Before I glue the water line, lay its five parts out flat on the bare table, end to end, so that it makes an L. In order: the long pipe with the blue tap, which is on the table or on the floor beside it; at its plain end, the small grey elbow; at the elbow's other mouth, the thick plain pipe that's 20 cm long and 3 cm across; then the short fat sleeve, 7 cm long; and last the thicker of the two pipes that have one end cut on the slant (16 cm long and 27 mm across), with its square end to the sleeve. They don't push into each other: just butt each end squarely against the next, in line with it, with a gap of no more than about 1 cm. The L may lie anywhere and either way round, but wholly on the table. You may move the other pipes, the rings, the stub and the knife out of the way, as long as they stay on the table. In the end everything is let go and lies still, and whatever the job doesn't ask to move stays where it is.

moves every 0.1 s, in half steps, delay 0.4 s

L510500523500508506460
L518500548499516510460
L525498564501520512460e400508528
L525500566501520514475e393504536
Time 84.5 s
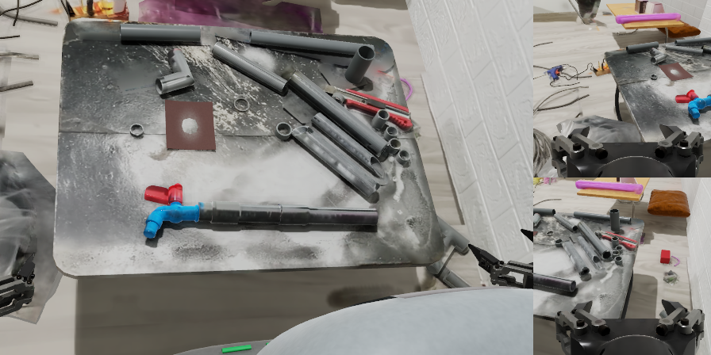C559 R627685344471559575594502535097e630643199 L459682325513559580599498485097e491645185

L527502560501522512486
L525502562501520512495
L523504564501520514500
L525500562501520512500
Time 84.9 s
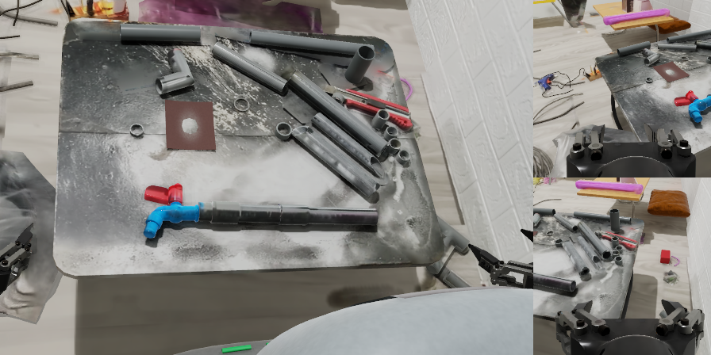C559 R627685344471559575594502535097e630643199 L463681334517560578597505475051e478647189

L523502562501520512500e419500566
L523504566501520512500e418494574
L523504562501520510500
L523504562499518510500
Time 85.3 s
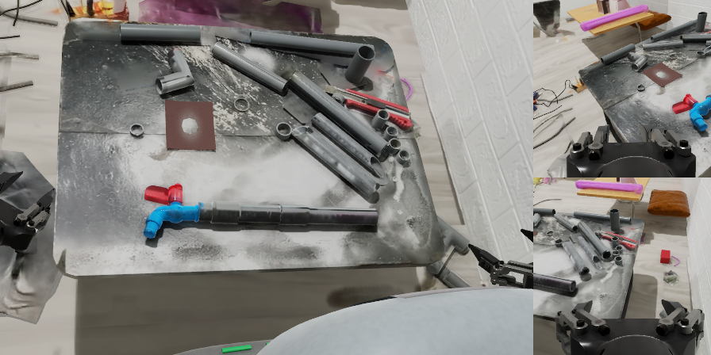C559 R627685344471559575594502535097e630643199 L468681347523561576591514460042e461650201

L523506564499520512500
L521504562499518510500
L521506562497518510500
L523506566497518510500e450480596
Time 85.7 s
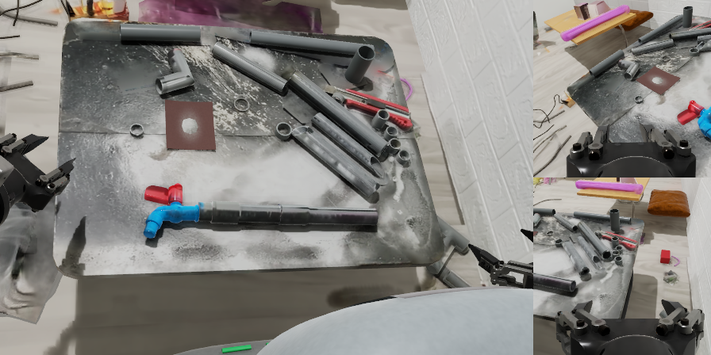C559 R627685344471559575594502535097e630643199 L474682362530563572582522447042e445650218

L519506562497516510500e459478589
L519508560495516510500
L521508564493518510500
L516506559495516510500
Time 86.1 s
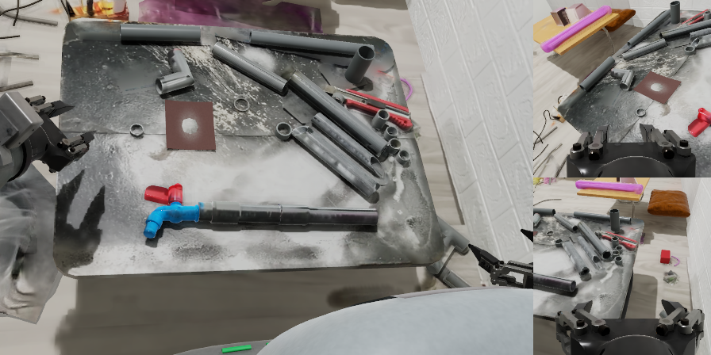C559 R627685344471559575594502535097e630643199 L480682375535566567572527436042e435649237

L516508559493514510500
L521510564491516509500
L518508556493512508500
L516510555491512509500
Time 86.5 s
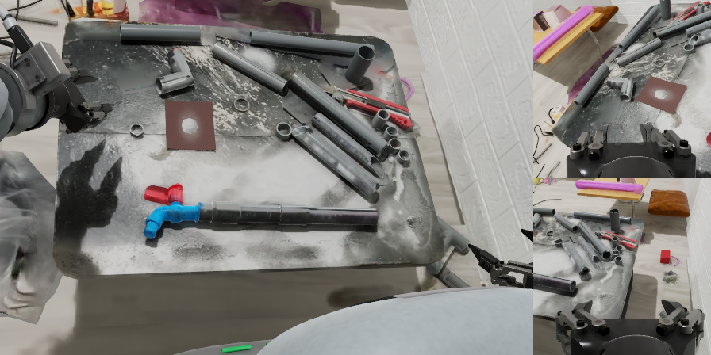C559 R627685344471559575594502535097e630643199 L484683386538570561562529428042e431646254

L523512560487516511500
L518504552491512507500
L514508551491510509500
L518514560487514513500
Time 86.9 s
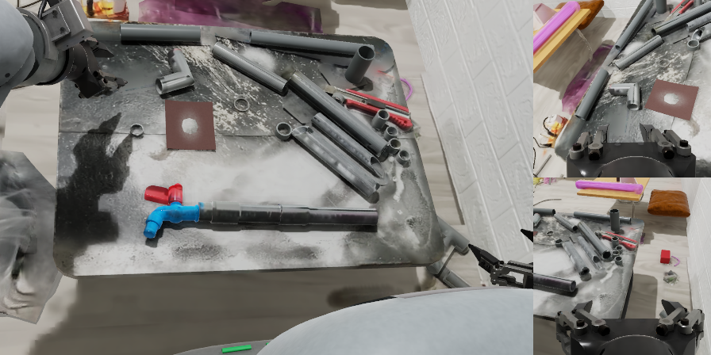C559 R627685344471559575594502535097e630643199 L488685397539575553552529420042e432644272

L518506548491510507500
L510508549489510509500
L516514557487514513500
L520504550491510509500
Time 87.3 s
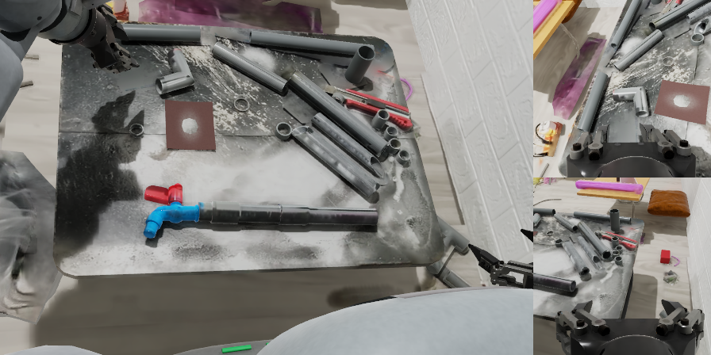C559 R627685344471559575594502535097e630643199 L493686408538582543542526413042e437640289

L509516545491510511500
L508520553489512513500
L518514550491510509500
L505524535493506508500
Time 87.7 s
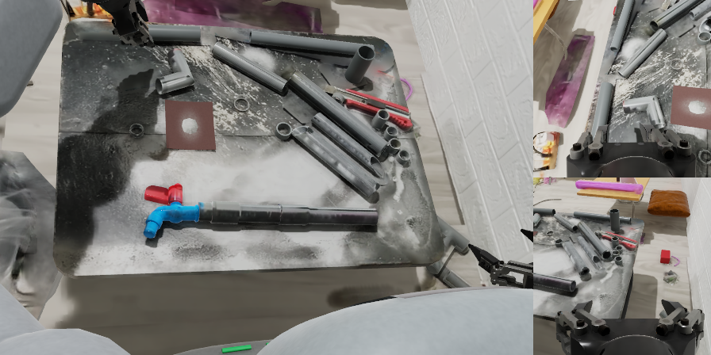C559 R627685344471559575594502535097e630643199 L498687420535588532531522407042e447633309

L496532524496504506500e530472532
L501528518496502504500e524474526
L497522516498502506500
L501516512
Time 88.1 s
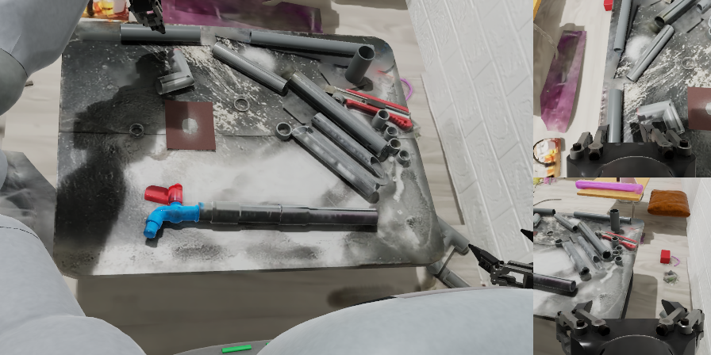C559 R627685344471559575594502535097e630643199 L501690428531591526522519404042e456627320

L501514510498502502500
L499510510
L501508508498502502500
L499510508
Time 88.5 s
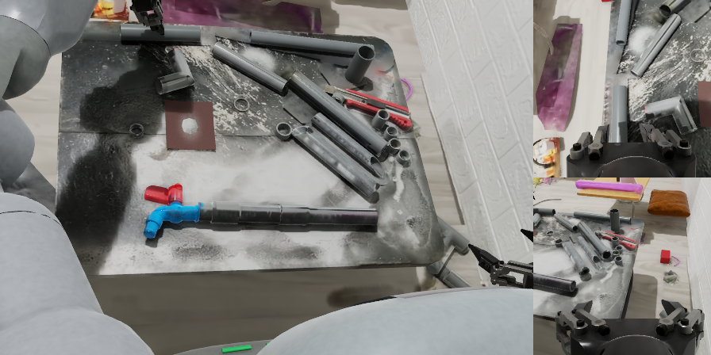C559 R627685344471559575594502535097e630643199 L501695432529593523519518403042e461623325

L501510508
L500508506500500502500e507484509
L500504504e502484506
L496500502
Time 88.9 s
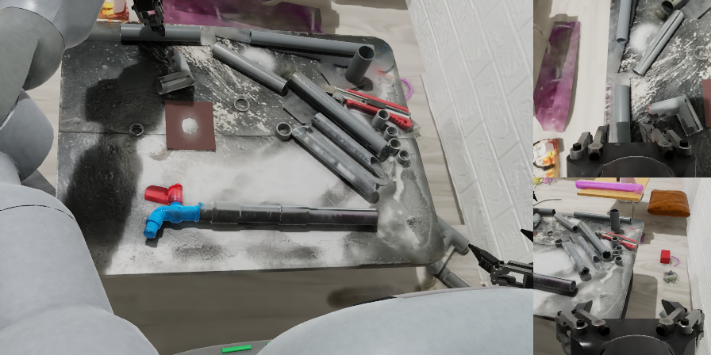C559 R627685344471559575594502535097e630643199 L501697433529593521518517403042e465622327

hold
hold
hold
hold
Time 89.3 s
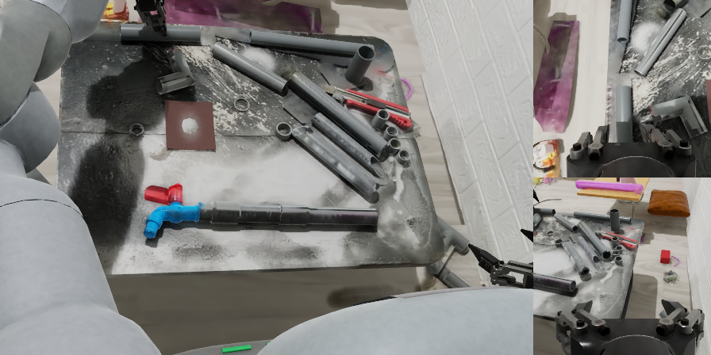C559 R627685344471559575594502535097e630643199 L502699434528594521517517403042e467620329

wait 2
L500516504
L502532506500502502500
L504538502
L502536502
L498528502
L498522500
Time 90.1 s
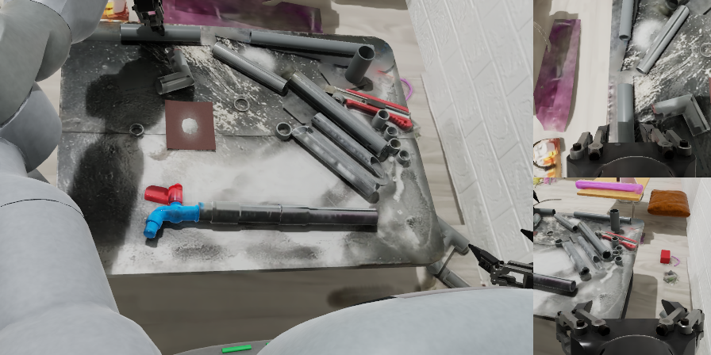C559 R627685344471559575594502535097e630643199 L501701435528594521517517403042e468620329

L502512500500500500472
L502506500500500500472
L502502498500502500481
L502500500500502500489
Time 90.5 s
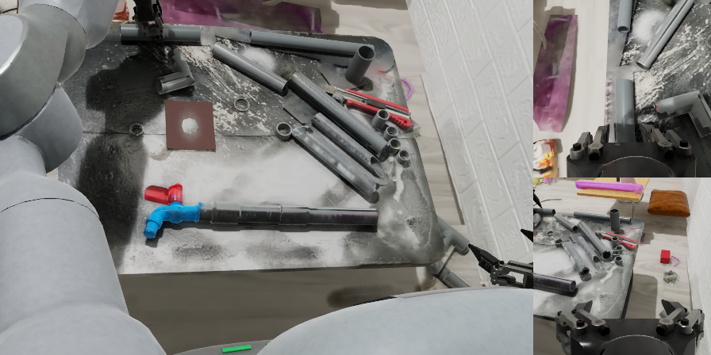C559 R627685344471559575594502535097e630643199 L501706436527594521517517403042e471621330

L502500500500500500489
L502500498500500500489
L504474498
L500448500
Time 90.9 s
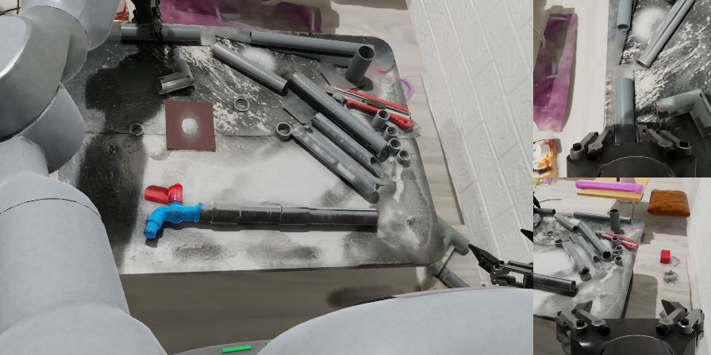C559 R627685344471559575594502535097e630643199 L501707436528594521517517403025e472621330

L508414505
L522396504
L532458504
L534522503e512500505
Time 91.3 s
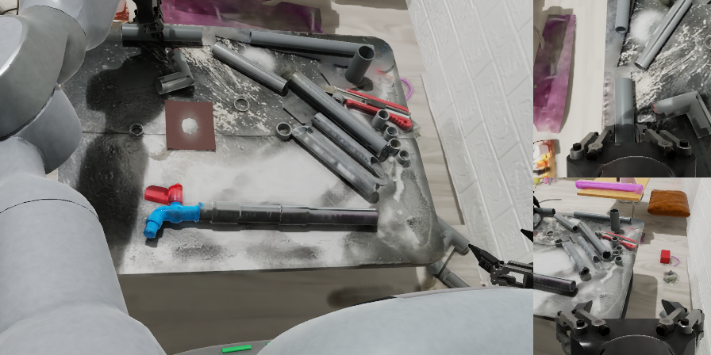C559 R627685344471559575594502535097e630643199 L501703435527594520517516403025e470620330

L529556492e518510503
L510534497
L506524498
L502526500
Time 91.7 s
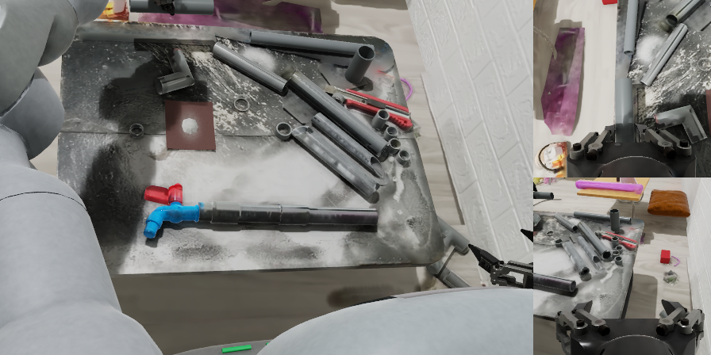C559 R627685344471559575594502535097e630643199 L506692436528594522517518403025e468617330

L504530498
L504524498
L502512498
L502510500
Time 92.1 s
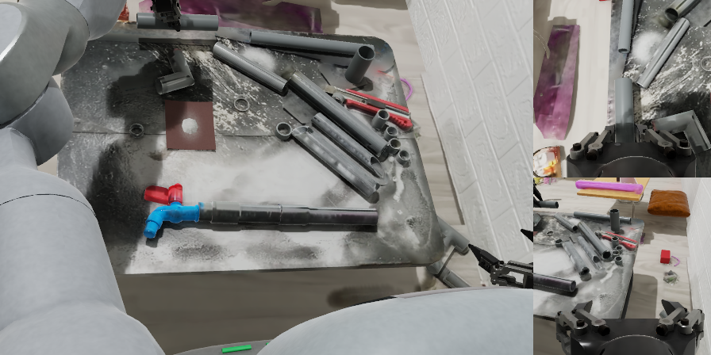C559 R627685344471559575594502535097e630643199 L508700436527594521517517403025e470619330

L502510500
L502512500
L502514500
L504512498
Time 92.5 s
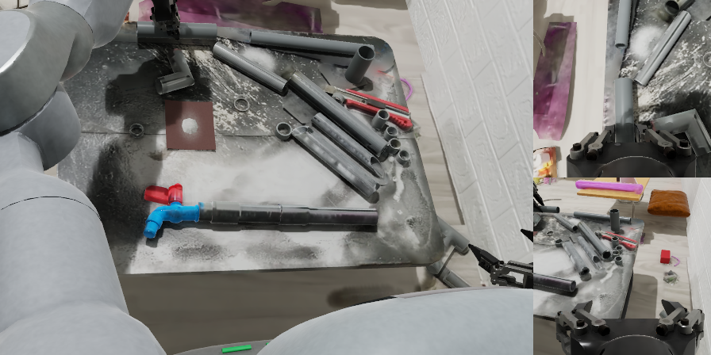C559 R627685344471559575594502535097e630643199 L508704435527594521517517403025e471620330

L504510498
L502508500
L502504500500500500517
L502502498500500500517
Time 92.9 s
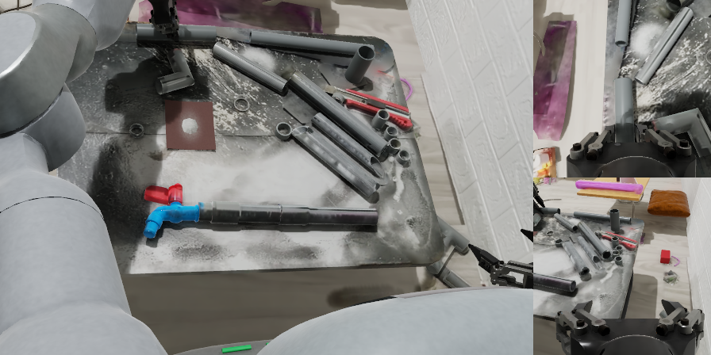C559 R627685344471559575594502535097e630643199 L508706435527594521517517403025e472621330

L502500500500500500513
Le500490504
hold
L496500500
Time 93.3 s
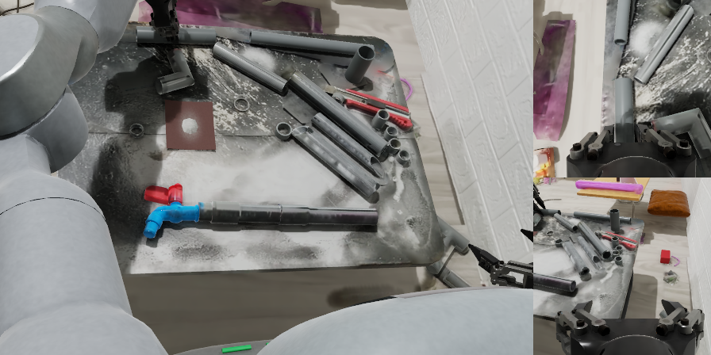C559 R627685344471559575594502535097e630643199 L508707435528594521517517403033e473621330

hold
hold
hold
hold
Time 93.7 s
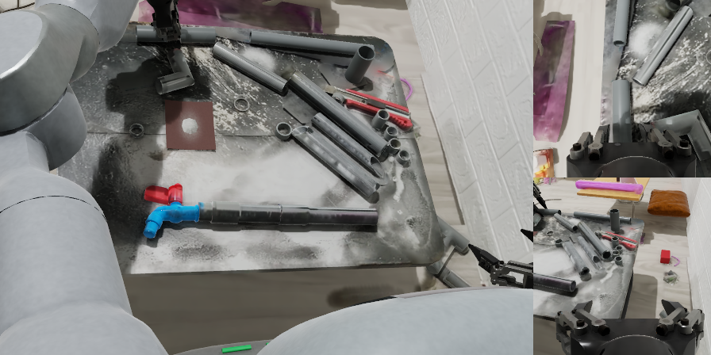C559 R627685344471559575594502535097e630643199 L508707435527594521516517403041e473620331

hold
hold
hold
hold
